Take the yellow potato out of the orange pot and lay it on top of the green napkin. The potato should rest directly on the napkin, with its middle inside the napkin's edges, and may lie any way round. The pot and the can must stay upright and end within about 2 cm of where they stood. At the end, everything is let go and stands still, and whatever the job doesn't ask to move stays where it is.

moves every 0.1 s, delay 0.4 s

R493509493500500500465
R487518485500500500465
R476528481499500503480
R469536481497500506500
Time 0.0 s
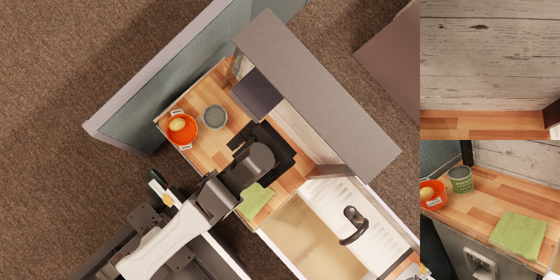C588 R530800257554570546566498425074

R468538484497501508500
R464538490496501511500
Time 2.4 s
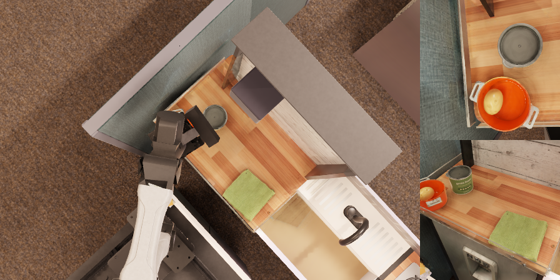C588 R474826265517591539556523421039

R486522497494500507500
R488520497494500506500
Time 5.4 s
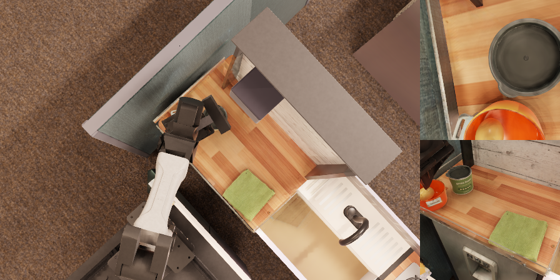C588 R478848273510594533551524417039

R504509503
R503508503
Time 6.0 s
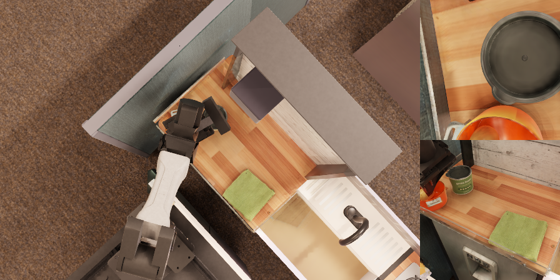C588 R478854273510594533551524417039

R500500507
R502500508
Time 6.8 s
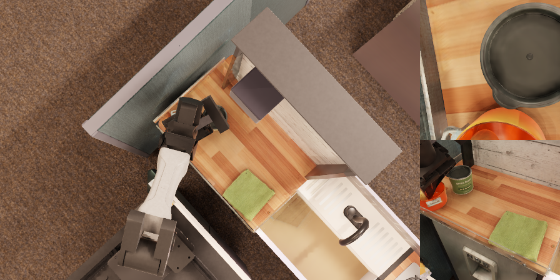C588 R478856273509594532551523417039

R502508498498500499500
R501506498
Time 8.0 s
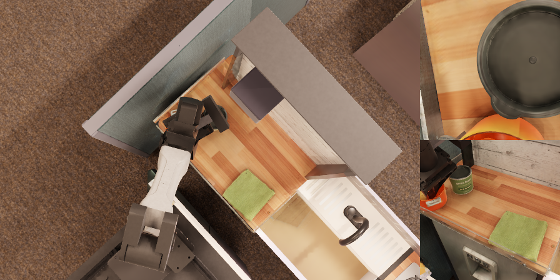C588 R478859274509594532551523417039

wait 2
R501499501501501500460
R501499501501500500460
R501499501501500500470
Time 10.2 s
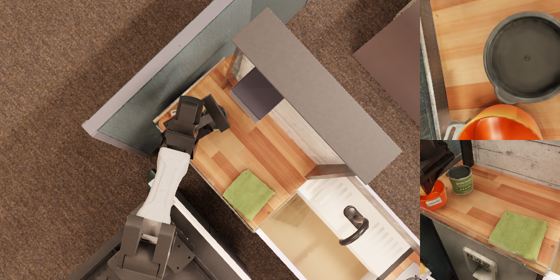C588 R479851272510595531552522417029

R529482464494505495490
R530483466495505495490
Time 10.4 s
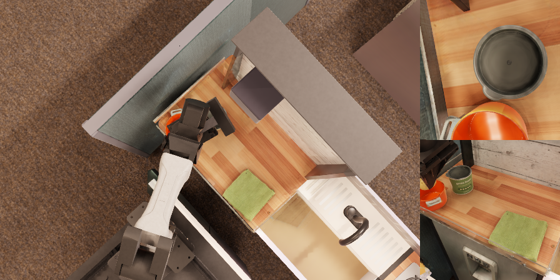C588 R482846269511595529550520416029

R530484469496505495490
R531486469496506494490
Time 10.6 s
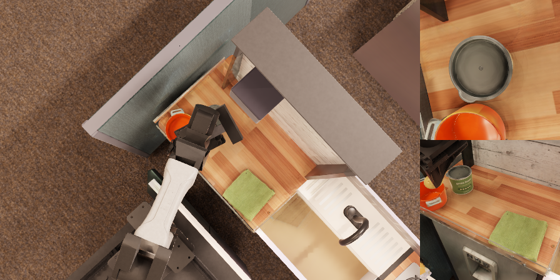C588 R487844264514596526546517413029

R532488470496506494490
R532489471496506493490
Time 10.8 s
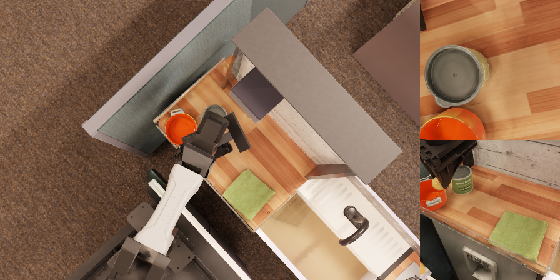C588 R492842259517596523543514411029

R534492471496506493490
R534494471497506493490
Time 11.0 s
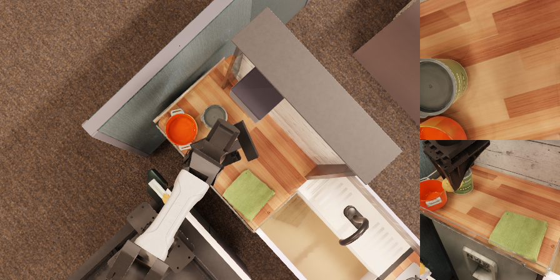C588 R498841255520596520539511409029

R536496472497506492490
R536502474498506492490
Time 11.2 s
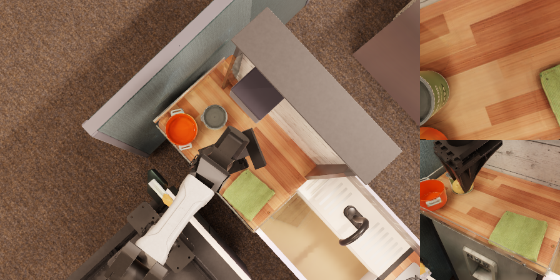C588 R503841251523596517535508407029

R536509476498506492490
R532514477497506493490
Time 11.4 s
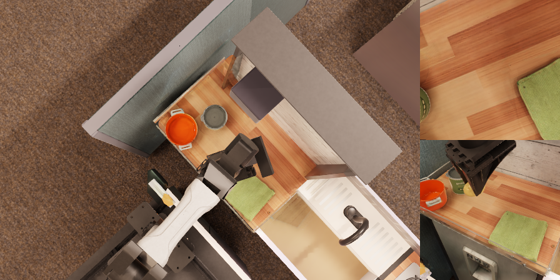C588 R508841246526596513531505405029

R525524478497504497490
R520529481
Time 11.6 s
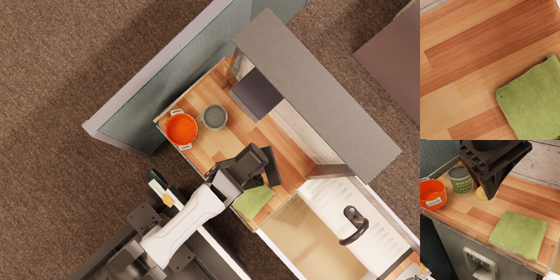C588 R513841241529595510526503403029

R513529485499500500490
R507526490500500500490
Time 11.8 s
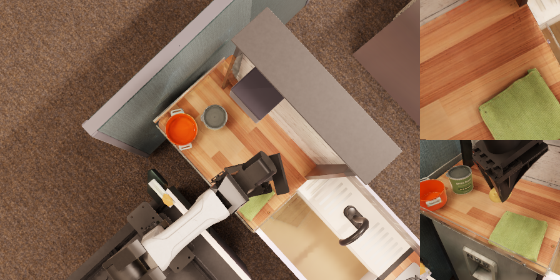C588 R519842238533594509522501402029

R503519496501499500490
R501516498501500501490
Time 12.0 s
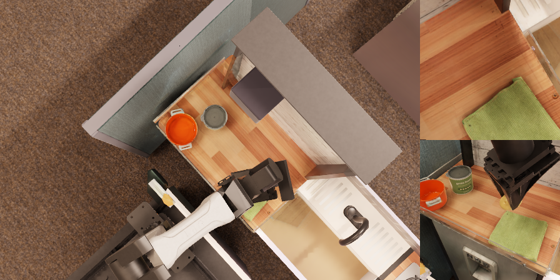C588 R523845234534594506518499402029

R500512499
R498510499
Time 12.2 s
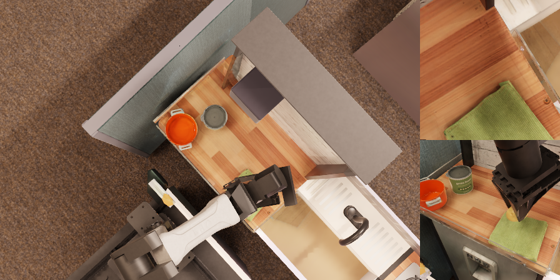C588 R524850231534594504517498402029

R497507499
R496505499501499502490
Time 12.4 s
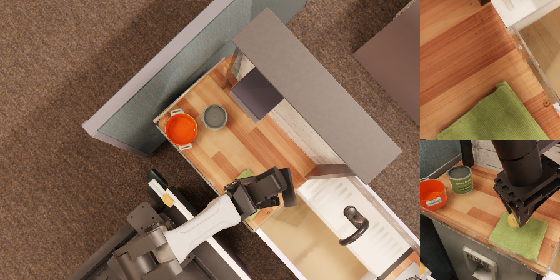C588 R525853230534594503517497402029

R497504499501499502520
R497504499501500502520
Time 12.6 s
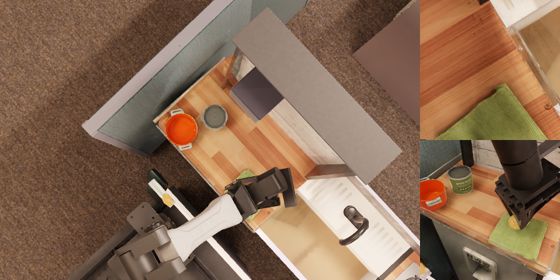C588 R525855230534594503517497401029

R497504499501500502519
R496504499
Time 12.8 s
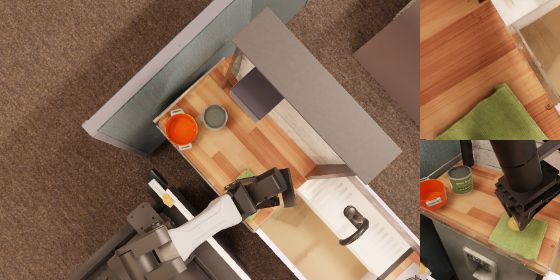C588 R525855230534594503517497401029

R496503500
R496502500
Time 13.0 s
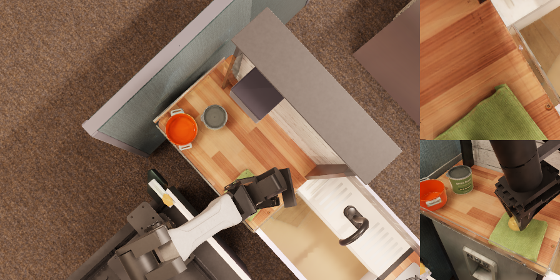C588 R525855230534594503517497402039

R498501501
hold
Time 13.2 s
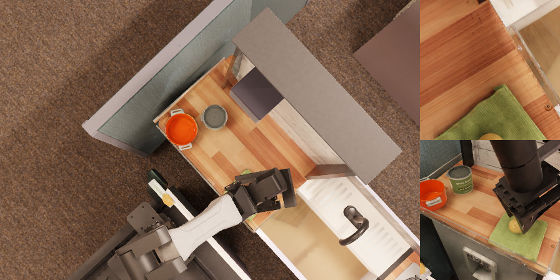C588 R525856229534594503517497401049

R494495497499500503500
R489490495498500504500
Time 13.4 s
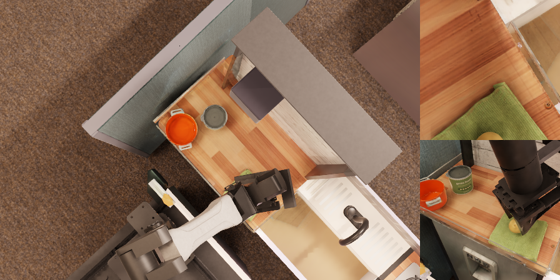C588 R524856229533594503517498401048

R485480493497500505500
R485469493497500504500
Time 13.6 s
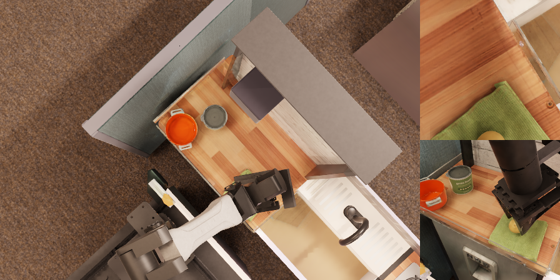C588 R524856229533594504517498401048

R488455496
R490446498499500500500
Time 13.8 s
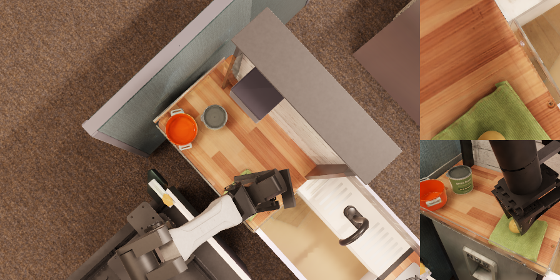C588 R524856229532595504517498402048

R496443501501500497500
R500443504502500495500
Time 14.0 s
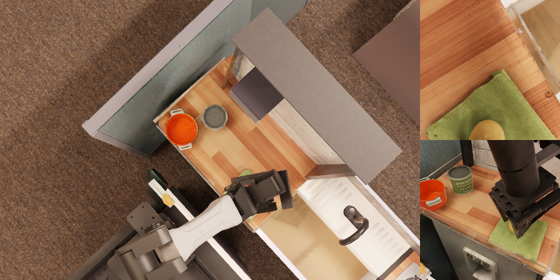C588 R521856228528596502517497402048

R499459503501500496500
R496474501
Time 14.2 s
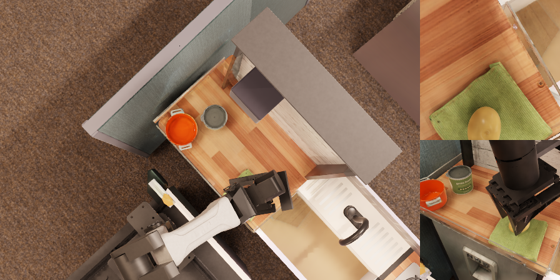C588 R520850227527596502517497402048

R493486499
R493489498
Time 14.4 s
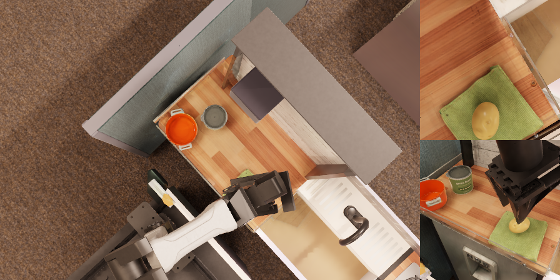C588 R521842228530595503517498402048

R496489500
R497489501
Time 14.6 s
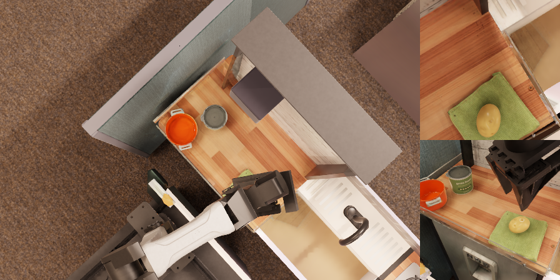C588 R522837229532595504517499402048

R499489501
R501491501
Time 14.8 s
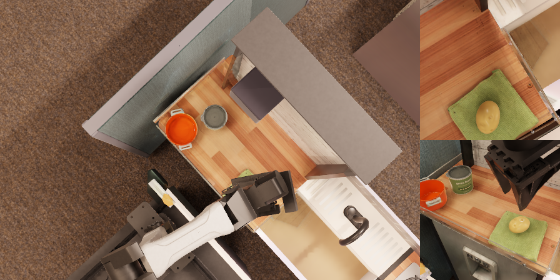C588 R521837228531595504518498402048

R501495500
hold
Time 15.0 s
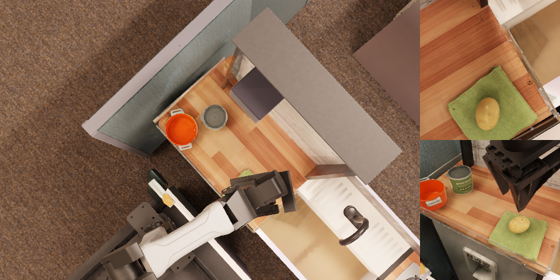C588 R520836228530595503518498402048

hold
hold
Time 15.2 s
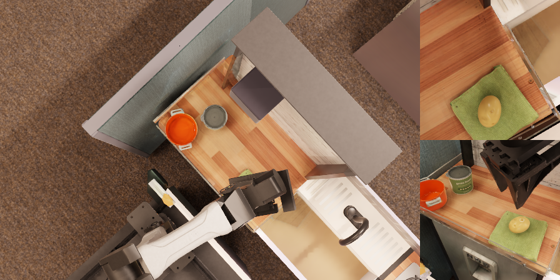C588 R520835229531595504518498402048

hold
hold
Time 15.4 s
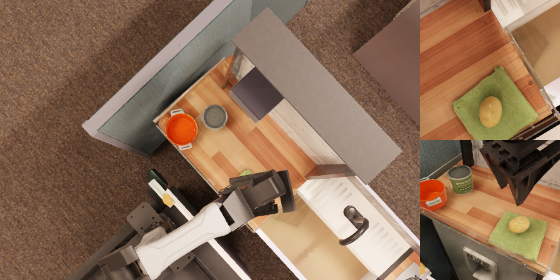C588 R520834229532595505518499402048

hold
hold
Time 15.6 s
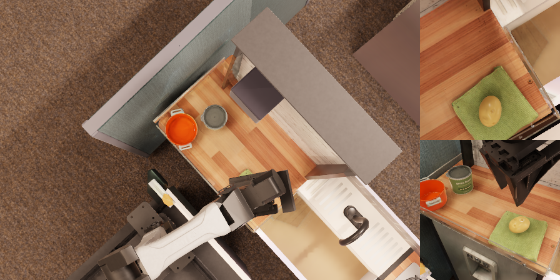C588 R520834229532595504518498402048

hold
hold
